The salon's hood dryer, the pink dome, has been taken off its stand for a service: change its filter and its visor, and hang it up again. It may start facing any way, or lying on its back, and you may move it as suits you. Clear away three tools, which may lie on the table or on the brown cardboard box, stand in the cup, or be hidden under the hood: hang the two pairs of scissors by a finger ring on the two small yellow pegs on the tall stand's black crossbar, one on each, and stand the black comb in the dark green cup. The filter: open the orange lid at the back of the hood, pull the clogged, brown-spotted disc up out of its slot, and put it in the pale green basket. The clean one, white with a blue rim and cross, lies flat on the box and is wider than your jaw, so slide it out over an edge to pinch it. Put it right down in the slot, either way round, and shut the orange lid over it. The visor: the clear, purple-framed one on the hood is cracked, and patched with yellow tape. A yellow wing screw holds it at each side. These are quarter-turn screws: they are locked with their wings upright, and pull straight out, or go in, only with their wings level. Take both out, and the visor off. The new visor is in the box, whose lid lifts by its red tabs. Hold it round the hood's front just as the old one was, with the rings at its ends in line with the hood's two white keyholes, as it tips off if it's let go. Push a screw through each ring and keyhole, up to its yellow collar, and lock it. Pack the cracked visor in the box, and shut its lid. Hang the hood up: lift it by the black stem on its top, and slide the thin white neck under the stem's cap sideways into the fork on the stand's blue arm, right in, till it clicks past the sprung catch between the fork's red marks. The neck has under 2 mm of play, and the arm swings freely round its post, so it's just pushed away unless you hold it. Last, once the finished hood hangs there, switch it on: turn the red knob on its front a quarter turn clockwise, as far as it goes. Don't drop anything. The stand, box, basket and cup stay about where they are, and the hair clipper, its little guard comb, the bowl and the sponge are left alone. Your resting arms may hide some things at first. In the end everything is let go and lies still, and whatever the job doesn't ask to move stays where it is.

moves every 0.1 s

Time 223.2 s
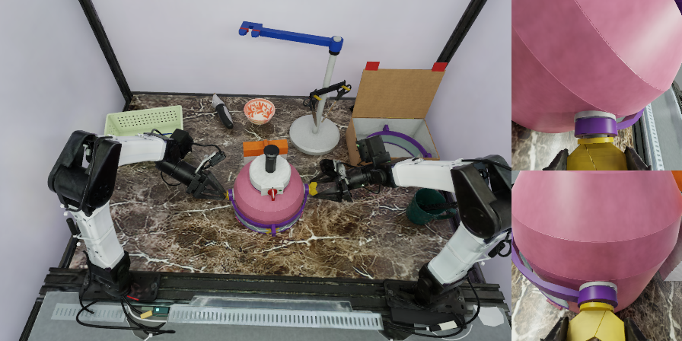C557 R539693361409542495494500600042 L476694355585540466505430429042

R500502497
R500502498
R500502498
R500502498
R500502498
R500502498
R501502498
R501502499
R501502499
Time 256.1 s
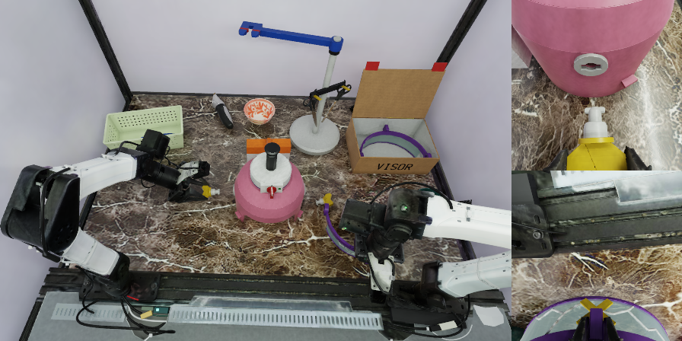C557 R569691309506600498402506518010 L463694359578563499500498400042

R492521502498510504491
R492525500498506503492
R491526500499503502492
R490524501
R490522502
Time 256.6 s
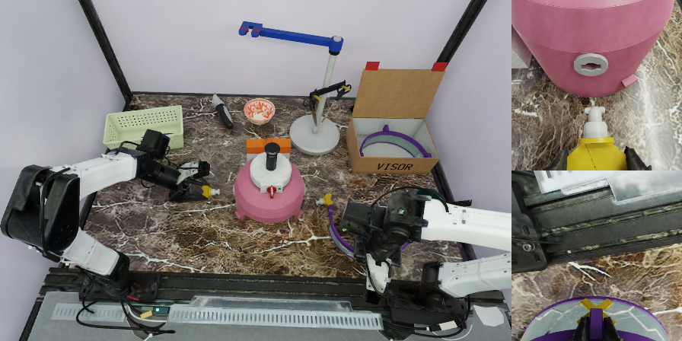C557 R569696308504600497403505526010 L463694359578563499500498400042

R490521502
R491521501
R491520501499499501491
R492520502499498501492
R492519502500497502492
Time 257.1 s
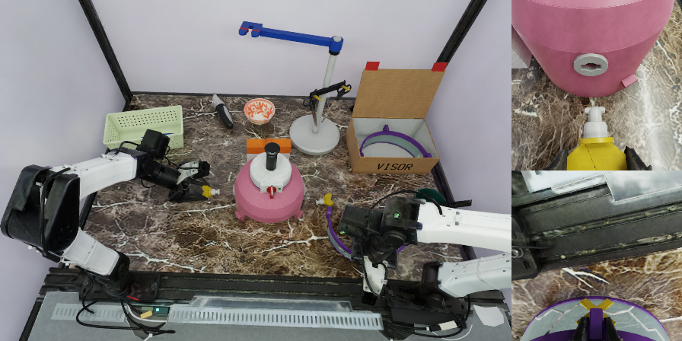C557 R569700309504600497404504526010 L463694359578563499500498400042

R492517502500497502492
R492514501500497502492
R492511501500497502492
R493510501500497501492
R494509500499497501492
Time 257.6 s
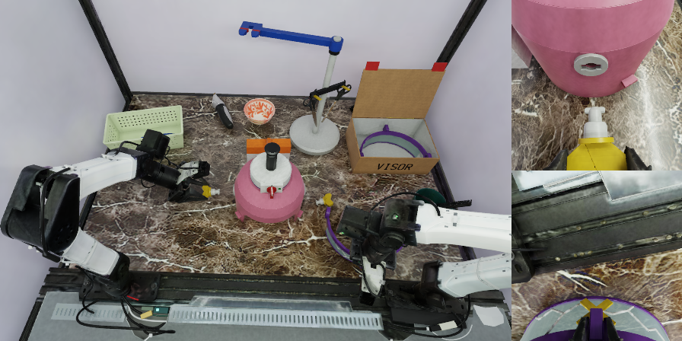C557 R568702309502600498404503526010 L463694359578563499500498400042

R495509500499497500492
R496508500
R497506500
R497503500
hold
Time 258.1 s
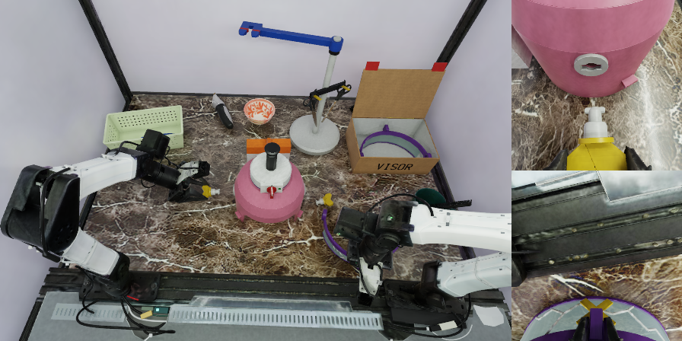C557 R567704309502600497403503524010 L463694359578563499500498400042

hold
hold
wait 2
R501499499500500500526
R501499499500500500526
R501499499500500500522
